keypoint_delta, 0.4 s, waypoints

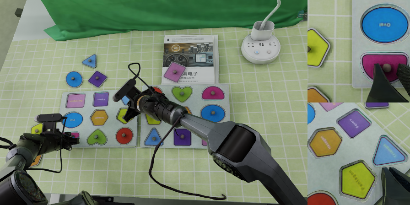R -177 812 375, -49 77 41, 64 0 77, 4. L -405 814 250, 1 93 38, 100 0 -3, 30. Camera 837, -11 90 41, 99 12 0

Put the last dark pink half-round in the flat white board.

R503507500506503502501504494 L486463493501502499497513465
